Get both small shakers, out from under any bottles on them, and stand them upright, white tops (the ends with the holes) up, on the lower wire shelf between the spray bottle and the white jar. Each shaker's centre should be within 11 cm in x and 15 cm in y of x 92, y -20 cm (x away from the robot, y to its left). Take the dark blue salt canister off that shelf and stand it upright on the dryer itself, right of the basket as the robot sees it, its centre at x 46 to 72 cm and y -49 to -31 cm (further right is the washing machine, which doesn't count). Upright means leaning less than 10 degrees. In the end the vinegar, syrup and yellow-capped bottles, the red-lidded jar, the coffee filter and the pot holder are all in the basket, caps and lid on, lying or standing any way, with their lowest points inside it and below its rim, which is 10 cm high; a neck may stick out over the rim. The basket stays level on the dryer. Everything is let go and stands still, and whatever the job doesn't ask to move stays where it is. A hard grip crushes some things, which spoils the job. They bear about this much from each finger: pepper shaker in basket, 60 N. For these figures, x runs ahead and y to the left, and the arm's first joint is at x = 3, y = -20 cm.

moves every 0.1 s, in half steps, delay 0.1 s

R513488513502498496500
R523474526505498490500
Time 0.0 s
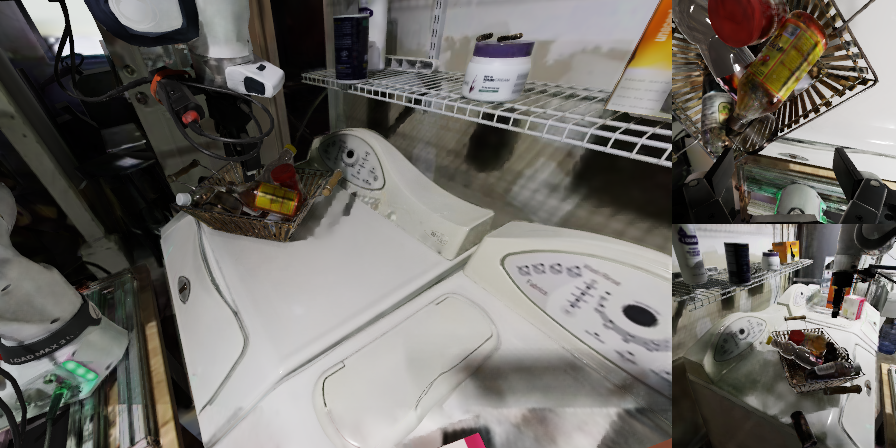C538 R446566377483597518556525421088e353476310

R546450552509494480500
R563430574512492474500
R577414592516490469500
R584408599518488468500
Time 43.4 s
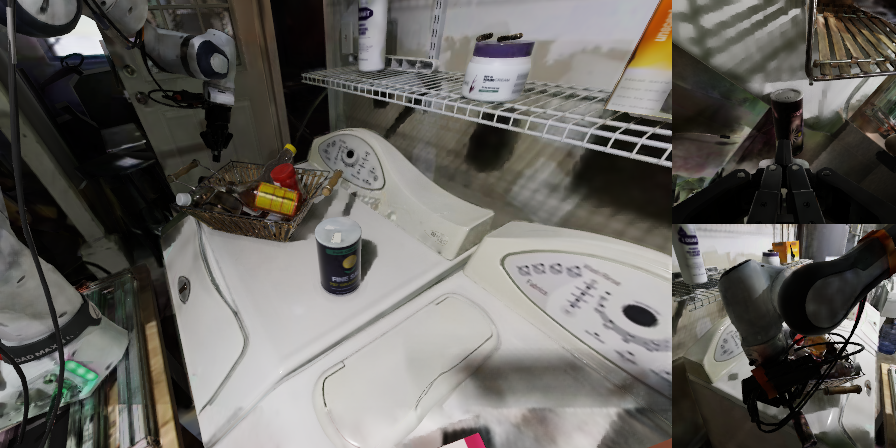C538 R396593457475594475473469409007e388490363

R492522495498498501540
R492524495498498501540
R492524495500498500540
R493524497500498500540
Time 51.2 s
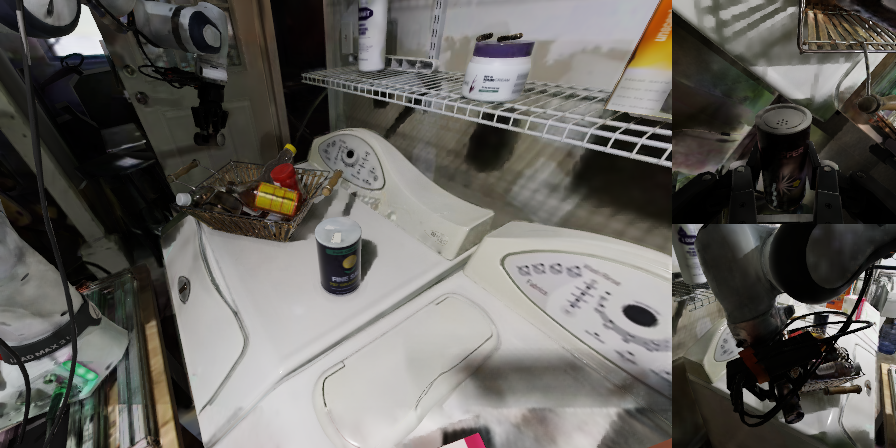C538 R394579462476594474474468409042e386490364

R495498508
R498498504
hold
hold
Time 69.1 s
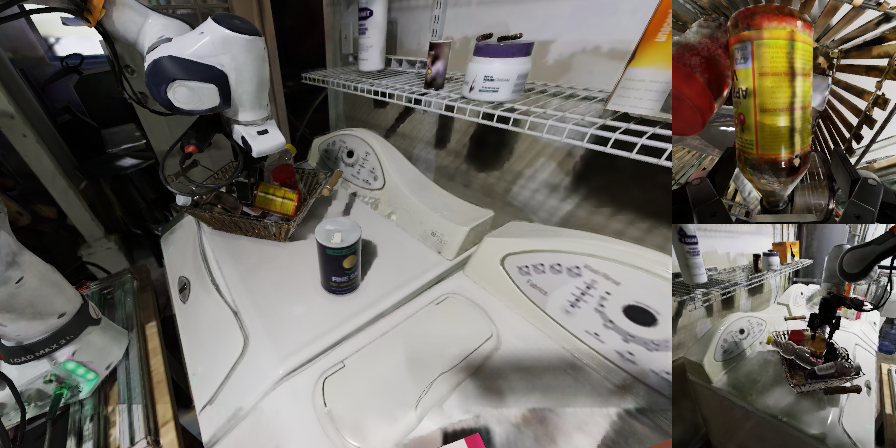C538 R445589391480595524489522403086e367475317

R499522505
R499522505
R498520504
R497514502
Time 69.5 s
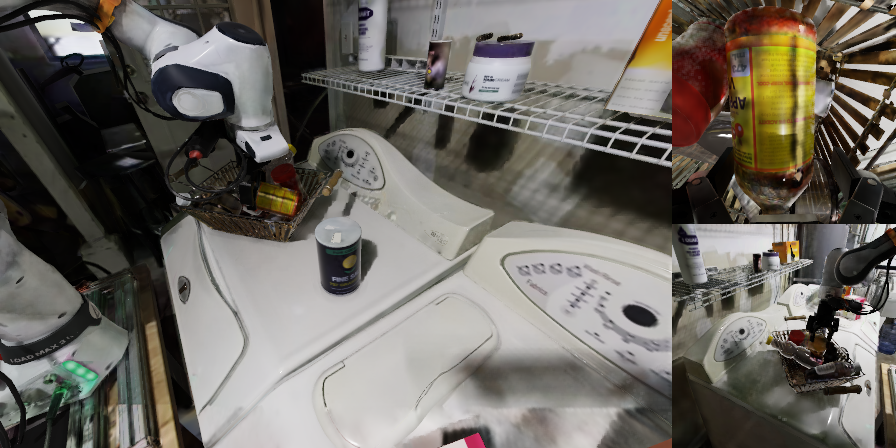C538 R445592392480595524489522403086e368475319

R496508500
R496506500
R496504500
R496504500
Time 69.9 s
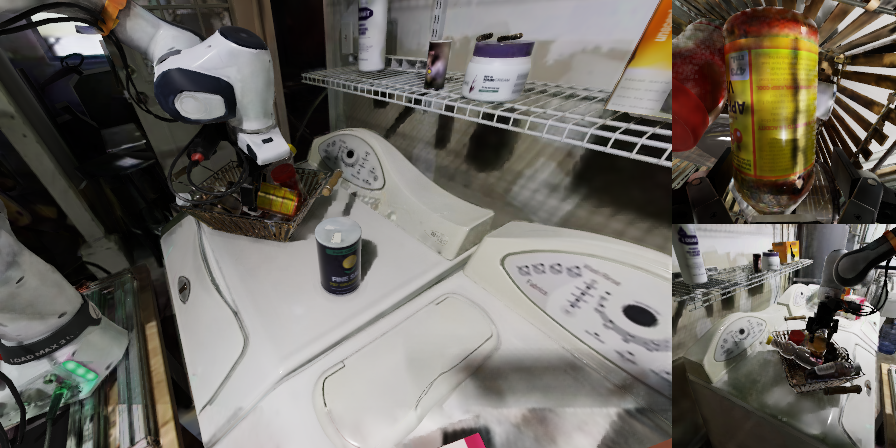C538 R445593392480595524489522403086e369475319

R496504500
R495502499
R496502498
hold
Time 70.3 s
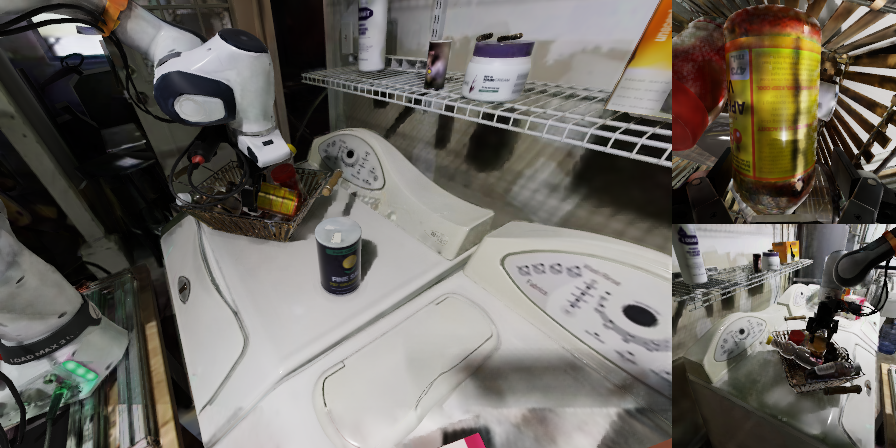C538 R445593392479594525490524403086e369475319

hold
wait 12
R497500499498500501460
R497500499498500501460
R498502497498500501460
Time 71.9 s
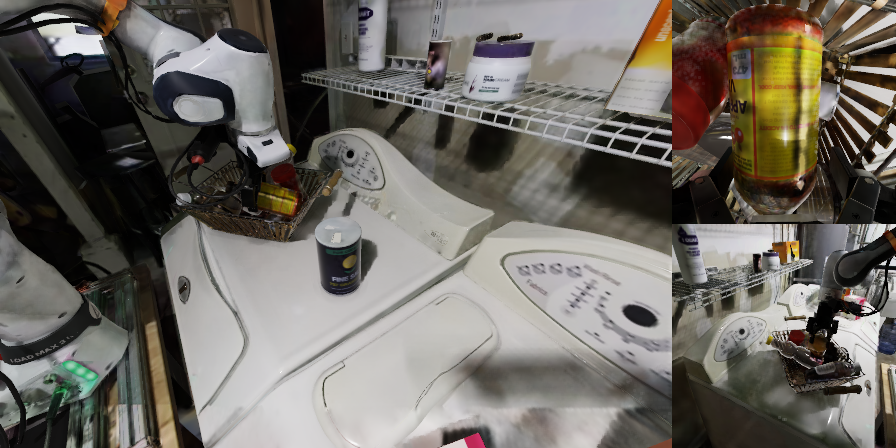C538 R445592393480594526490525404079e369475319

R495510489497500502460
R493514485495500503460
R493514485495500503460
R493514485495500503460
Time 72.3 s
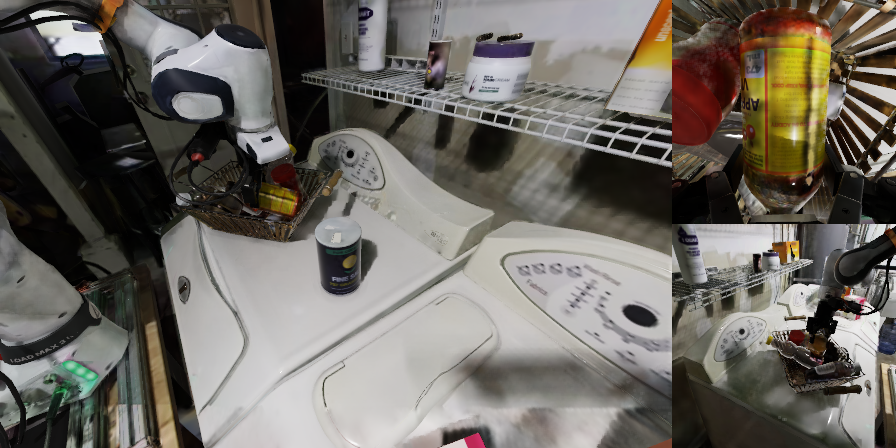C538 R445591394481594527490526404070e368475318

R493514485495500503490
R493514485495500503490
R493514485495500503490
R493514485495500503490
R494496483495500503490
R494480478495500503490
R494450471495500503490
R495420461495500503490
R495394456495500503490
R497378457
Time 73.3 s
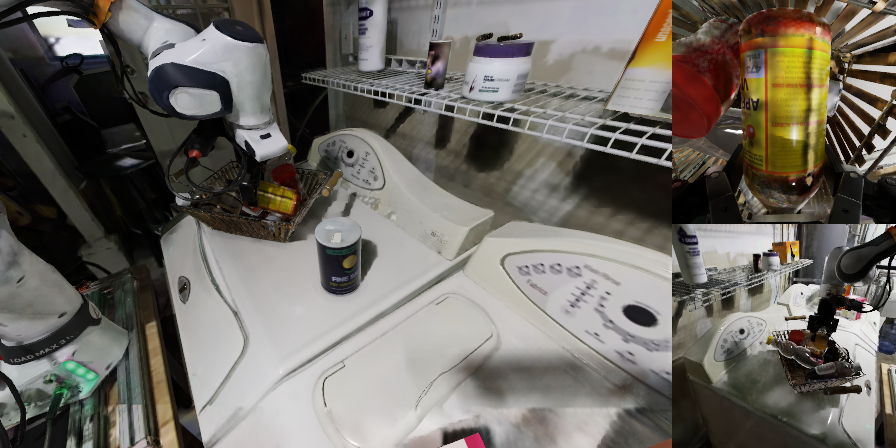C538 R445588392479594527490525404070e367475317

R505380466
R512388477
R514416489
R516440495
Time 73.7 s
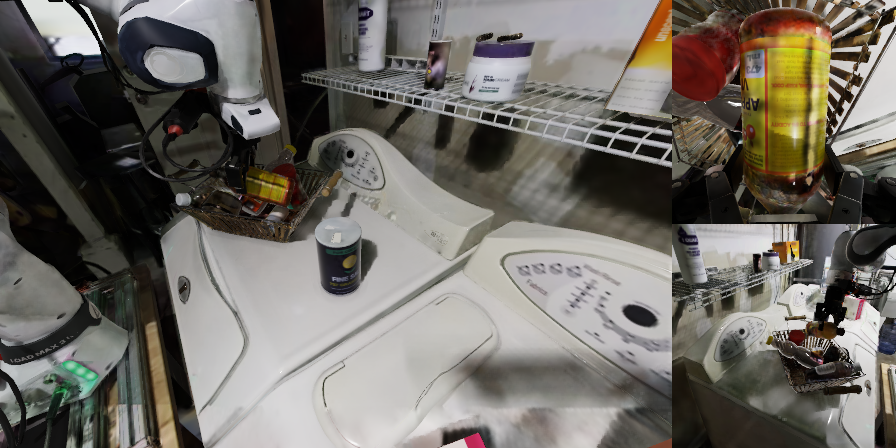C538 R443576386478594527491525404070e360476310

R518458499495502496490
R518466499493502497490
R519466500495502499490
R516468504
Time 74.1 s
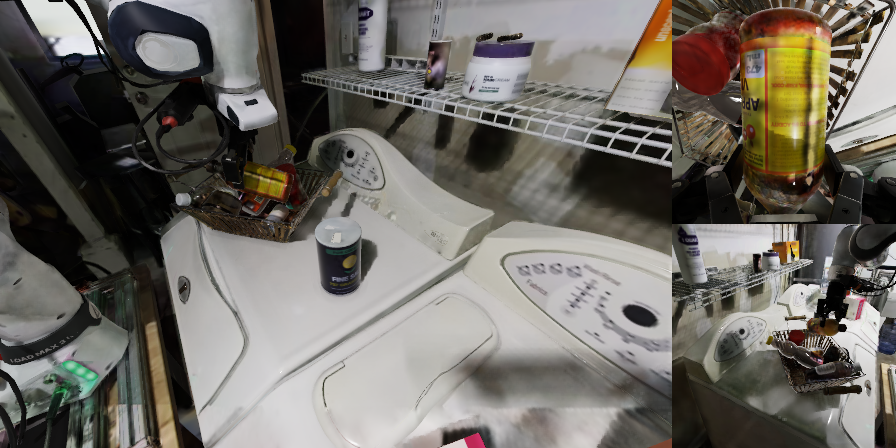C538 R443573386478594526491525404070e359476309

R514478503
R508490502
R504500502
R501506502
